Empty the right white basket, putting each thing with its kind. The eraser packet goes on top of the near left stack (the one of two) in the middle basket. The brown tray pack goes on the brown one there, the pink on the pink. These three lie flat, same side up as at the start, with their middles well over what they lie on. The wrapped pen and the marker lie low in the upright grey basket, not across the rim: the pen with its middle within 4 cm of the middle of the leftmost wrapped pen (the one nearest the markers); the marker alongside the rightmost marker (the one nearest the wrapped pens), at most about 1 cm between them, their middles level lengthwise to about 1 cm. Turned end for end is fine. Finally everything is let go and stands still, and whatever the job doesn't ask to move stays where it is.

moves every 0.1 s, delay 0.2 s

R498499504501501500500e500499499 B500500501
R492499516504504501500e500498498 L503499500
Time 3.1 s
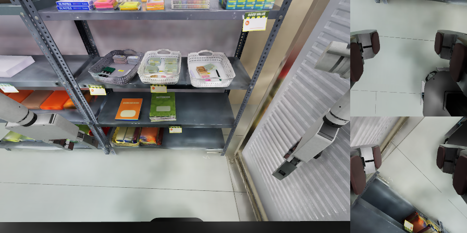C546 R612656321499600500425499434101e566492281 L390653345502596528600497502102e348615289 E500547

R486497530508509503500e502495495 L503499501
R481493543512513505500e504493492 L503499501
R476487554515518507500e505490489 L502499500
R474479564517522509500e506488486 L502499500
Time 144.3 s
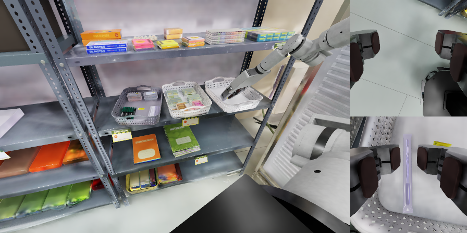C538 R576623455475582551591503541038e628493330 L344652268487596525583497555102e339613199 E467538

R500503499
R500503500500500500505
R500503500500500500508
R500503500500500500506
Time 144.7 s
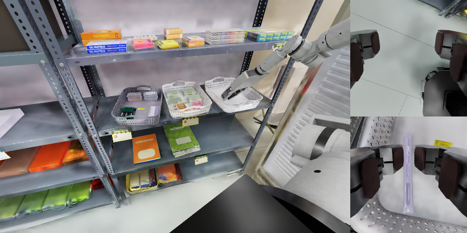C538 R576624455475582551591502541034e628493330 L344652268487596525583497555102e339613199 E467538

R500502500
R500502500
R500503500
R500503500
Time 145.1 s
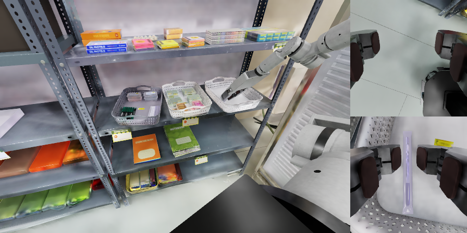C538 R576625455475582552591502541032e628493331 L344652268487596525583497555102e339613199 E467538

R500502500499499500505
R500502500499500500507
R500502500500500500505
R499502499
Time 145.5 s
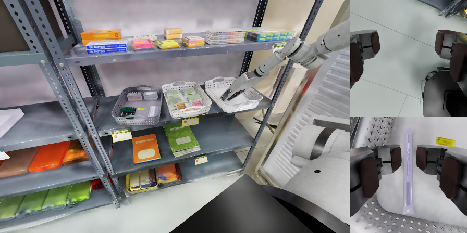C538 R576626455474582551591503542038e629494332 L344652268487596525583497555102e339613199 E467538

hold
hold
R500500500500500500505
R500500500500500500508
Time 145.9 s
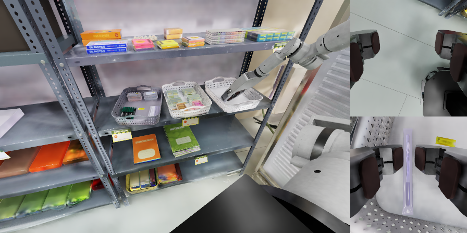C538 R576627455474582551591503542028e629494332 L344652268487596525583497555102e339613199 E467538

R500500500500500500507
hold
hold
hold
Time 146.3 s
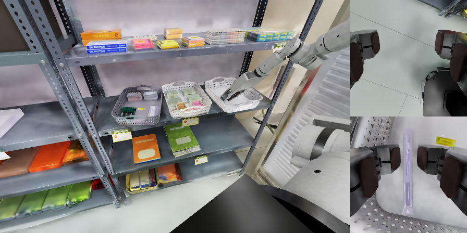C538 R576627455474582551591503542037e629494332 L344652268487596525583497555102e339613199 E467538

hold
R500500500500500500505
R500500500500500500507
R500500500500500500505
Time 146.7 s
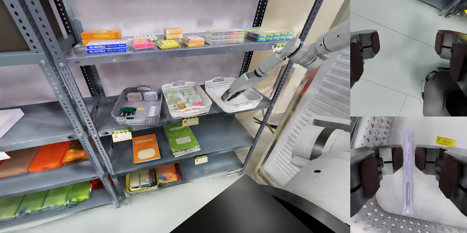C538 R576627455474582551591503542035e629494332 L344652268487596525583497555102e339613199 E467538

hold
hold
hold
hold
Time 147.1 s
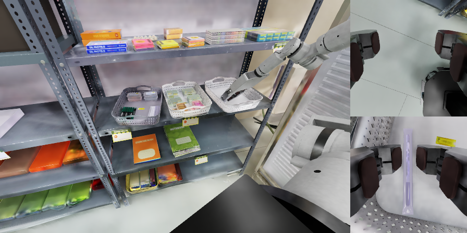C538 R576627455474582551591503542030e629494332 L344652268487596525583497555102e339613199 E467538

R500500500500500500506
R500500500500500500508
hold
hold
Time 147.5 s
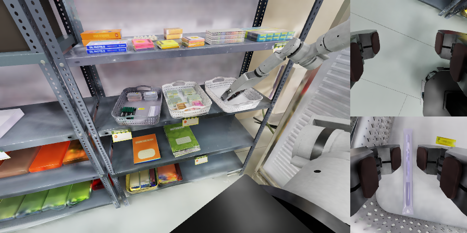C538 R576627455474582551591503542038e629494332 L344652268487596525583497555102e339613199 E467538

hold
hold
R500500500500500500505
R501500501500500500509
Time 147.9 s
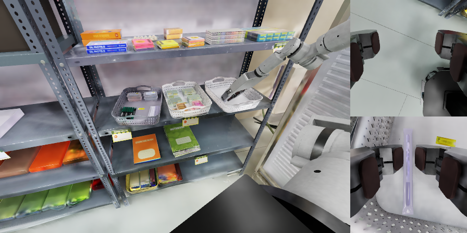C538 R576627455474582551591503542027e629494332 L344652268487596525583497555102e339613199 E467538

hold
hold
hold
hold
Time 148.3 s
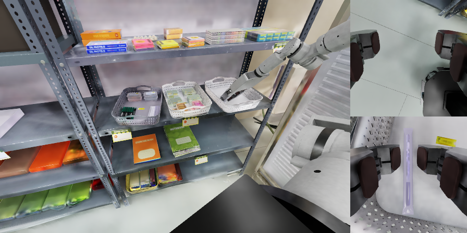C538 R576627455474582551591503542034e629494332 L344652268487596525583497555102e339613199 E467538

hold
R500500500500500500508
R500500500500500500507
hold
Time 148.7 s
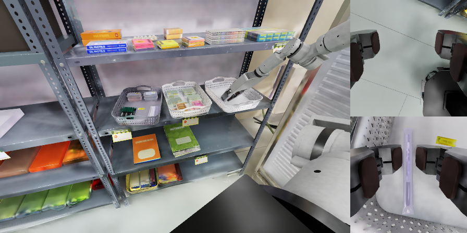C538 R576627455474582551591503542038e629494332 L344652268487596525583497555102e339613199 E467538

hold
hold
hold
R500500500500500500505
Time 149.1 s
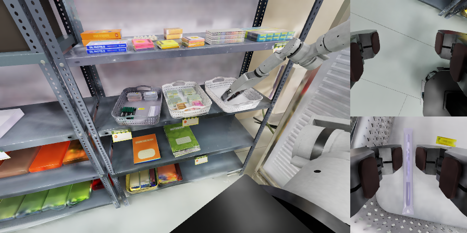C538 R576627455474582551591503542029e629494332 L344652268487596525583497555102e339613199 E467538

R500500500500500500507
R500500500500500500505
hold
hold
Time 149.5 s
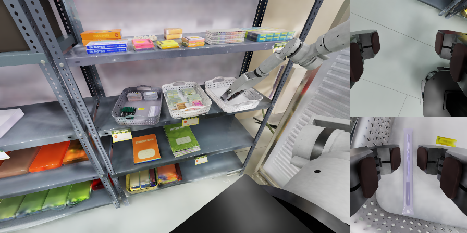C538 R576627455474582551591503542038e629494332 L344652268487596525583497555102e339613199 E467538

hold
hold
R500500500500500500506
R500501500500500500508
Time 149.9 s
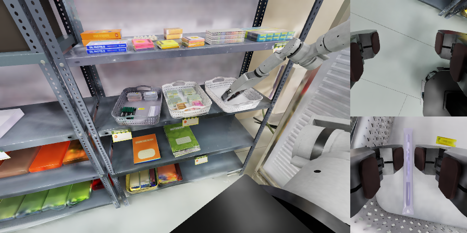C538 R576627455474582551591503542029e629494332 L344652268487596525583497555102e339613199 E467538

hold
hold
hold
R499503499
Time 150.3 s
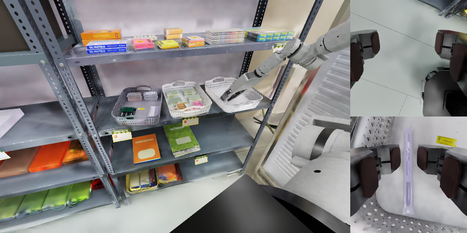C538 R576627455474582551591503542035e629495332 L344652268487596525583497555102e339613199 E467538

R498506499
R498507500500500500508
R499505500500500500506
R500505499
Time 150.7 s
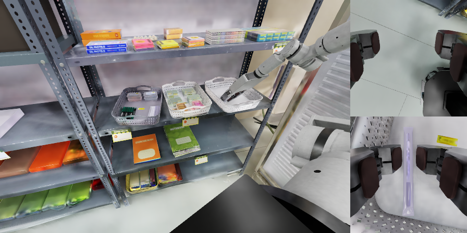C538 R576629455474582551591503542039e629495333 L344652268487596525583497555102e339613199 E467538

R500506499
R500504500
R500502501500500500485
R499504501500500500481
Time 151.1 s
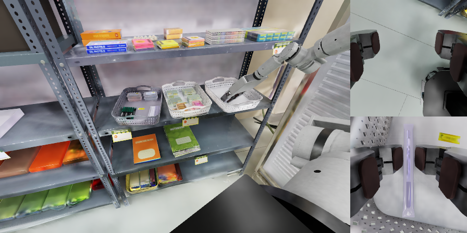C538 R575630455474582551591503542036e629496334 L344652268487596525583497555102e339613199 E467538

R499505501
R500503500
hold
R500500500500500500500
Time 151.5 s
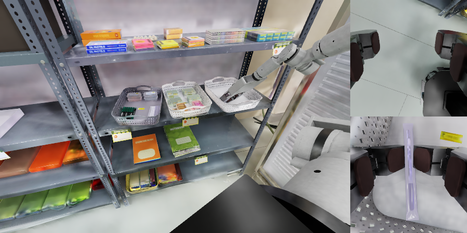C538 R575631456474582551591503542016e630497334 L344652268487596525583497555102e339613199 E467538

R500500500
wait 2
R500499500
R500498500
R500496500
R500495500
R500495501
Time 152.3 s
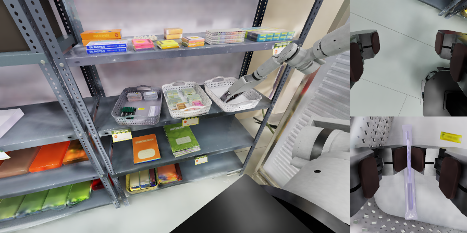C538 R575630455474582551591503542015e629496334 L344652268487596525583497555102e339613199 E467538

R500495500
R500497500
hold
hold
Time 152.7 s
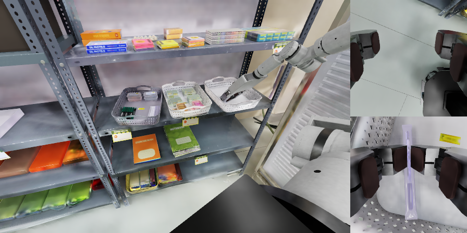C538 R575629455474582551591503542015e629495333 L344652268487596525583497555102e339613199 E467538

hold
R500493500
R500488500
R500486501
R501487501
R501486501
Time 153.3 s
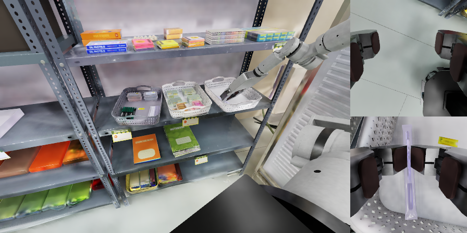C538 R575625455474582551591503542015e628493331 L344652268487596525583497555102e339613199 E467538

R500486500
R500486501
R500486501
R500487500
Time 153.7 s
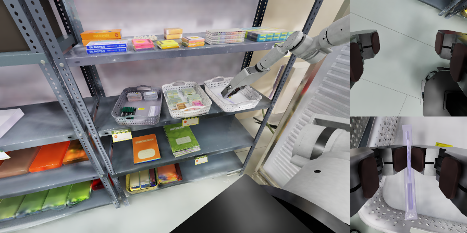C538 R575619455474582551591503542015e627491329 L344652268487596525583497555102e339613199 E467538

R500486501
R501486501
R501487500
R500487500
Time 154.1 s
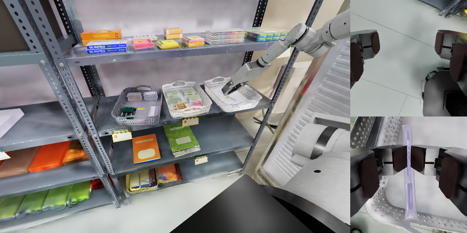C538 R575613455474582551591503542015e625489327 L344652268487596525583497555102e339613199 E467538

R500486501
R500487501
R500492501
R500497501
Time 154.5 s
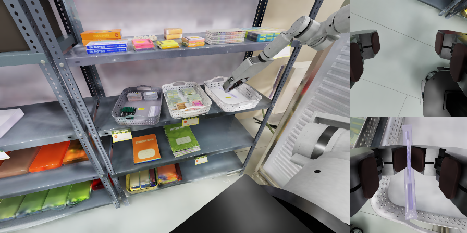C538 R575608455474582551591503542015e624487325 L344652268487596525583497555102e339613199 E467538

R500500500
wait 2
R499498498e497498499
R494494494498503500500e486491496
R487490488496507499500e472483494
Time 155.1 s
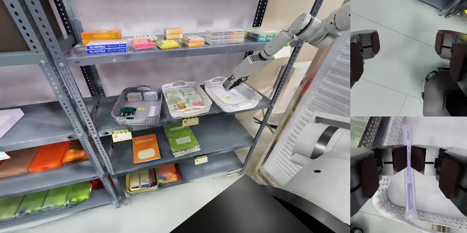C538 R575607456474582551591503541015e622486325 L344652268487596525583497555102e339613199 E467538

R481487483495509498500e458477490
R476486478494511498500e447476487
R474488474494513497500e439477483
R473491470495514496500e434481480
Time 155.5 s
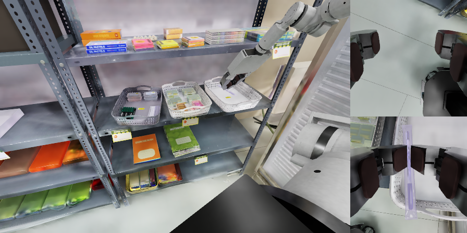C538 R567601448482586548596506527015e606478320 L344652268487596525583497555102e339613199 E467538

R473494468495514495500e432486478
R475497468496514495500e434492477
R479500470498513495500e440497477
R484502474498511495500e450501480
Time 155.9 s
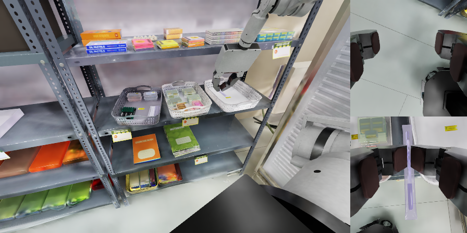C538 R555598435497590543600502503015e580472312 L344652268486596525583497555102e339613199 E467538

R488503480499509496500e463503485
R493502489500505498500e479502490
R497501496e492501496
hold
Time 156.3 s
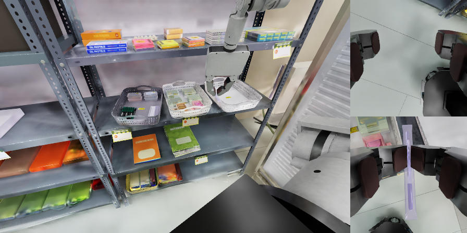C538 R550599426507591541599497489015e563472306 L344652268486596525583497555102e339613199 E467538

hold
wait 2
R497500501500500499500e497501501
R487500505501499497500e490503505
R473500508501497495500e483506509
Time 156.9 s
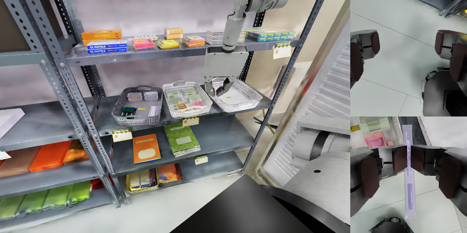C538 R550600426508591541599497489015e560472306 L344652268487596525583497555102e339613199 E467538

R459501510501496494500e476510514
R445504512503496494500e471513517
R433506511504496494500e467517518
R422508508504495495500e464521520
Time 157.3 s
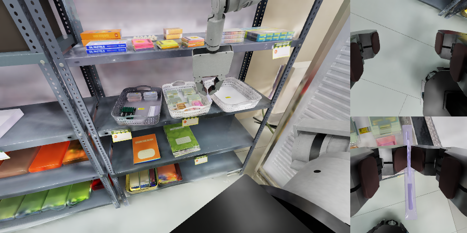C538 R534600431513589544599489492015e551477311 L344652268487596525583497555102e339613199 E467538

R414511504505496497500e464524520
R409513498505497501500e464526519
R408514493505498504500e466528517
R413514489505500505500e468529516
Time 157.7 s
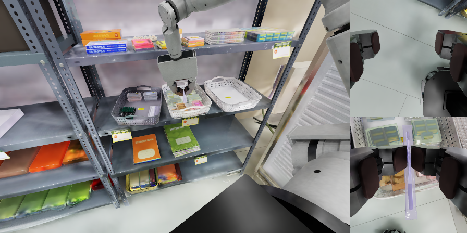C538 R498603433514584552599486496015e537486319 L344652268486596525583497555102e339613198 E467538

R420512487503502507500e472528514
R432512485502503508500e476526511
R446509488502503508500e482520507
R462508489500502506500e487515505
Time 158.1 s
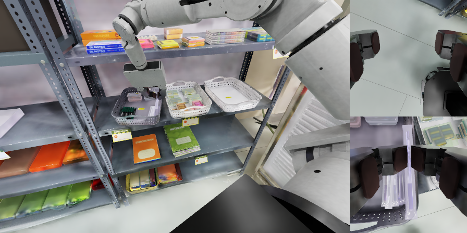C537 R464607429508582557600496491015e525497324 L344652268486596525583497555102e339613198 E467538

R479504493500501503500e493509503
R492502498e498503501
R498501499
hold
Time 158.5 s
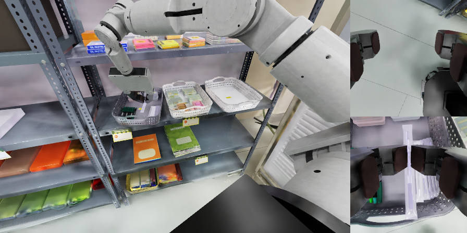C537 R454609426505582557599502489015e521502326 L344652268486596525583497555102e339613199 E467538

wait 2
R500506503
R501511506
R501509504
R501509504
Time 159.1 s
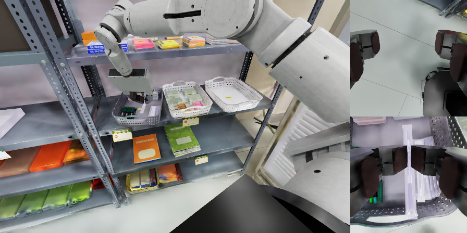C537 R453611427505582557599502490015e520503327 L344652268486596525583497555102e339613199 E467538

R501511505
R501509504
R500510504
R500513505e501506510
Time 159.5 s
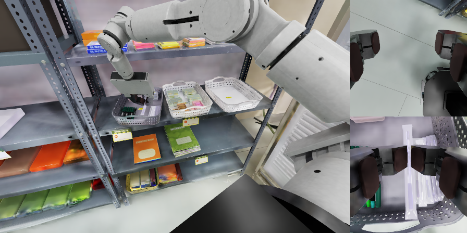C537 R454615429505582557599502490015e520505329 L344652268486596525583497555102e339613199 E467538

R501510503e502504510
R500511501
R500512502
R500510502
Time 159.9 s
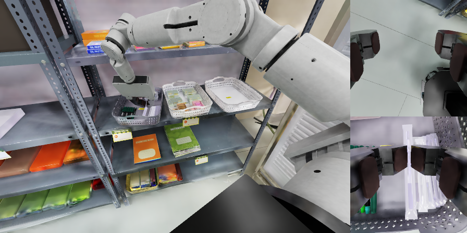C537 R454620431505582558599502489015e520507331 L344652268486596525583497555102e339613199 E467538

R500510501
R501513501
R501510500
R501507500
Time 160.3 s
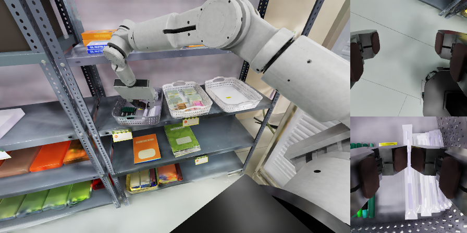C537 R454625431505582557599502489015e519508332 L344652268486596525583497555102e339613199 E467538

R500506500
R500505500500500500517
R500503500500500500517e503502507
Re503501507
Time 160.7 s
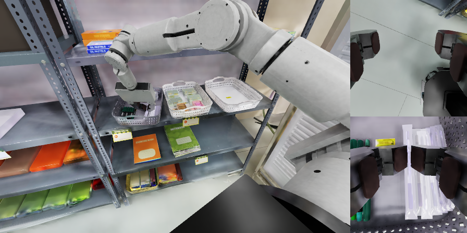C537 R454627431505582557599502489022e519509333 L344652268486596525583497555102e339613199 E467538

R499501498499501501506
R500496500500500501507
R500494501500500500505
R500490500
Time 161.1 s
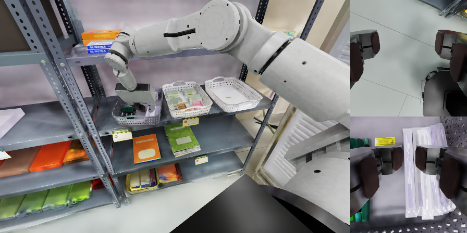C537 R454628431505582557599502489033e520510334 L344652268486596525583497555102e339613199 E467538

R499486500
R500489500
R499489499500500500509
R500487497500500500510
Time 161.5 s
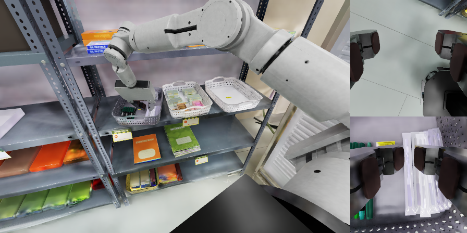C537 R454624431505582557599502489025e520508334 L344652268486596525583497555102e339613199 E467538

R500488498
R499488498500500500513
R499488496500500500512
R499489497e505495503
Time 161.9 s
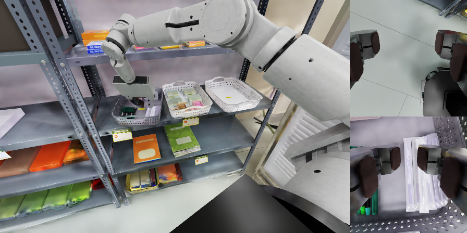C537 R454618430505582557599501489047e521506333 L344652268486596525583497555102e339613199 E467538

R500489496500500500515e506496503
R499489494500500501516
R499490496
R500489496500500500510
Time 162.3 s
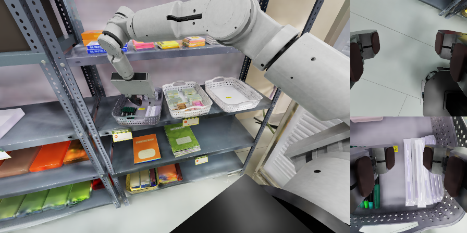C537 R454613428505582557599502489055e522504333 L344652268486596525583497555102e339613199 E467538

R499488495500500500511
R499490496
R500494498
R500498500
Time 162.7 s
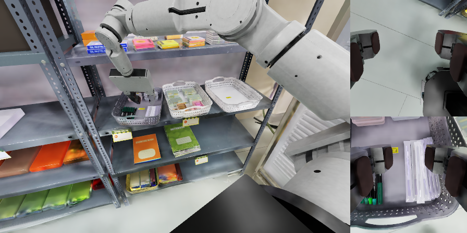C537 R454609427505582558599502489062e523502331 L344652268486596525583497555102e339613199 E467538

hold
hold
R500499500500501500505
hold
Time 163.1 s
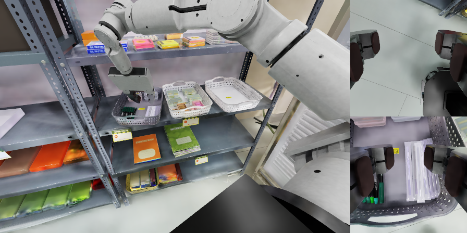C537 R454609427505581558599502489062e523502331 L344652268486596525583497555102e339613199 E467538

hold
hold
hold
hold
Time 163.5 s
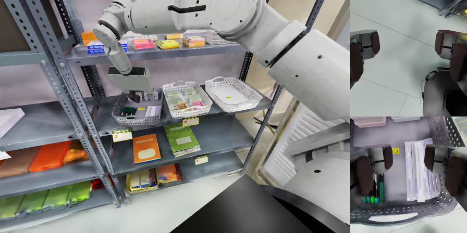C537 R454608426505582558599502489062e523502331 L344652268486596525583497555102e339613199 E467538

hold
R500500500500500500505
R500500500500500500506
hold
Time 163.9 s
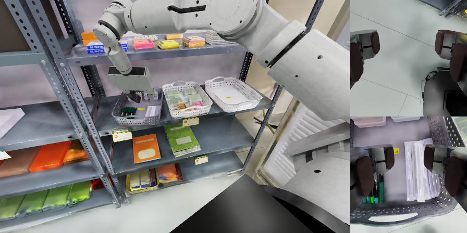C537 R454608426505582558599502488063e523502331 L344652268486596525583497555102e339613199 E467538

hold
hold
hold
hold
